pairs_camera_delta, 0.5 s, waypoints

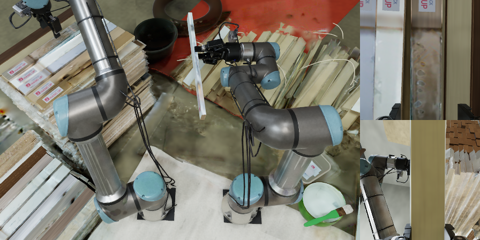R 63 -256 1294, -99 5 -14, -10 42 90, 42. L -495 -341 1298, -3 50 86, -77 -56 30, 72. Camera 1418, -2 -54 -84

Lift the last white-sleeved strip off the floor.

R: position x=+44 y=-45 z=-111 rotation rx=-5.1 ry=-17.1 rz=+5.9 grip=-40 | L: position x=+0 y=+0 z=+0 grip=+1
